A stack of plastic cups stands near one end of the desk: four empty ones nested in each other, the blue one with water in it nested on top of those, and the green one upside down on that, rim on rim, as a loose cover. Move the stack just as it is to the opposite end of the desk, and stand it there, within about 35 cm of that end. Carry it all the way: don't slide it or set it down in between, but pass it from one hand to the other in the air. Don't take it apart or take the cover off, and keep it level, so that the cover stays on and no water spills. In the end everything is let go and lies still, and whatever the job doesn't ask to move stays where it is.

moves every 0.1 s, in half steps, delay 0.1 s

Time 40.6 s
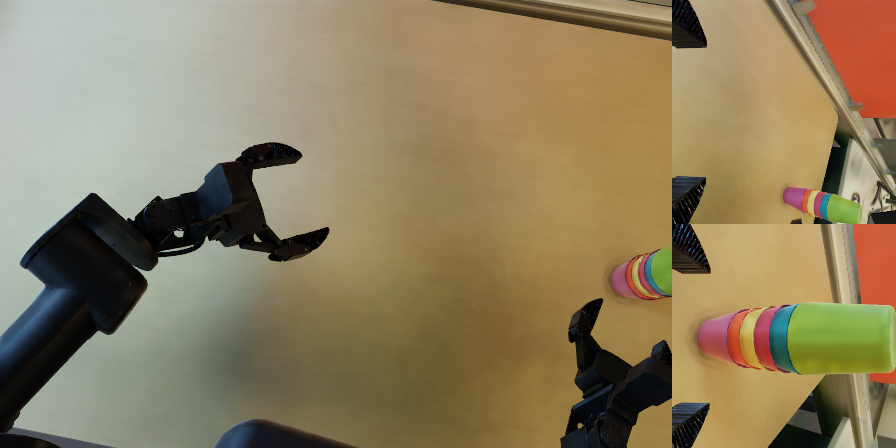C580 R616748259550550571581500442106e573664147 L495714302581550530534501406105e392670216

R504486497
R504492499
R504496499
R504496501
R504496501
R504496501
R504496501
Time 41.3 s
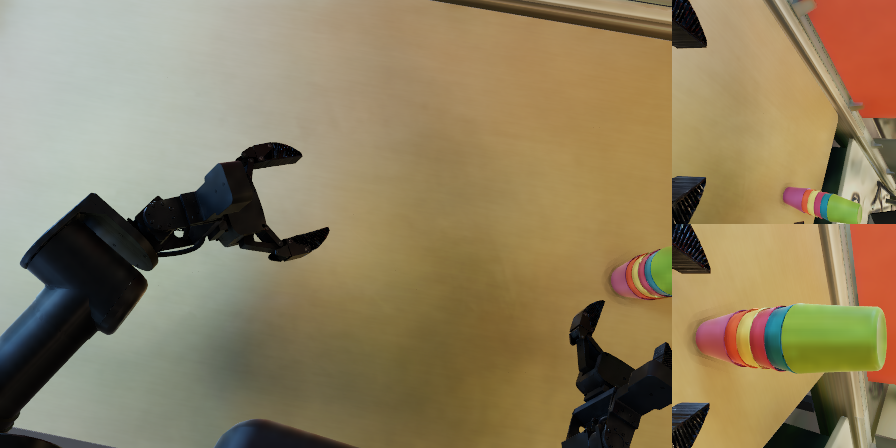C580 R616746258551549571581500442106e574662146 L495714302581550530534501406105e392670216

hold
hold
hold
hold
hold
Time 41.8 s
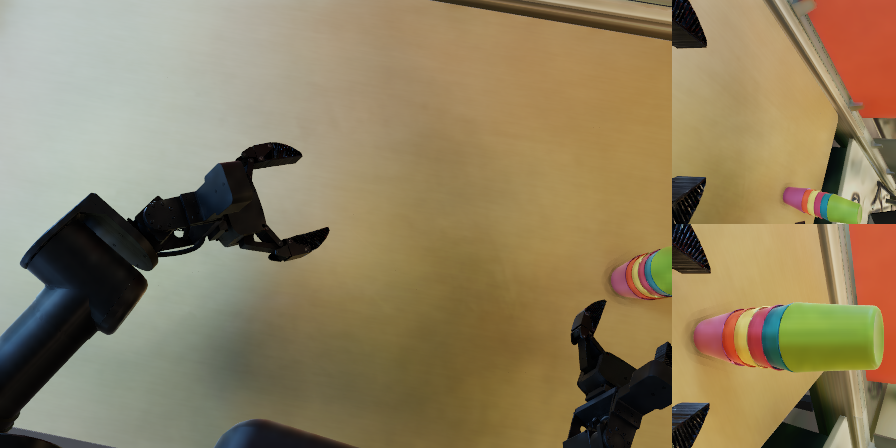C580 R616746258551549571581500442106e574662146 L495714302581550530534501406105e392670216

hold
hold
hold
hold
hold
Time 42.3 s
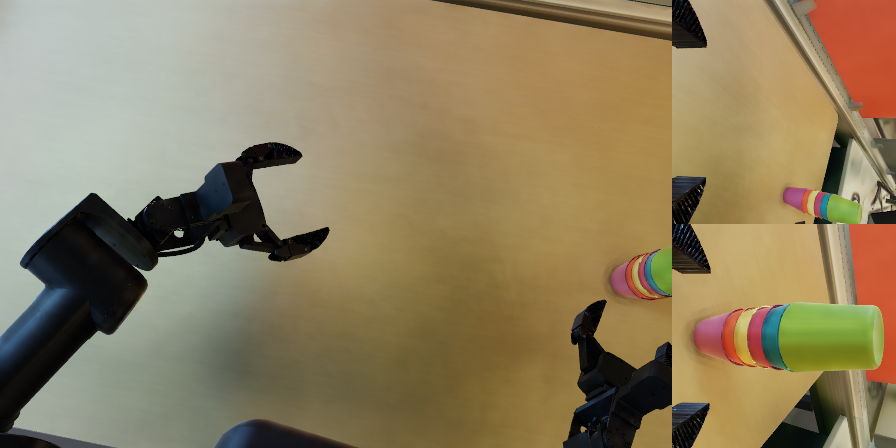C580 R616746258551549571581500442106e574662146 L495714302581550530534501406105e392670216

hold
hold
hold
hold
hold
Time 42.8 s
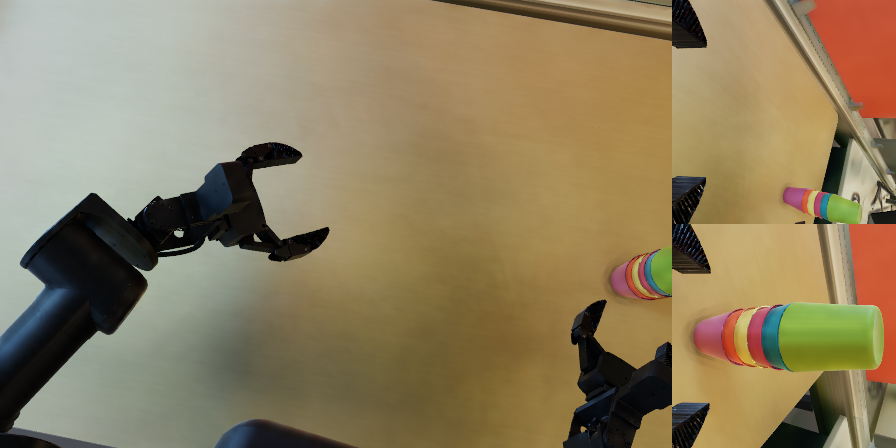C580 R616746258551549571581500442106e574662146 L495714302581550530534501406105e392670216

done
